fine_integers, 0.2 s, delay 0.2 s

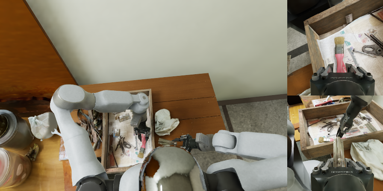R 211 -116 129, 19 64 -75, 96 -29 -1, 32. L 256 38 39, -46 -6 -89, 31 92 -23, 33. Camera -1 56 1182, 44 -3 -90, -6 -100 0
21095,-11608,12948,-20829,-15422,-7901,3165,25626,3805,3871,-5027,-26274,2088,3345

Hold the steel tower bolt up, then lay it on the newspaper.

21073,-11604,12944,-20829,-15419,-7896,0,24982,3677,2972,-5062,-26256,2110,3290
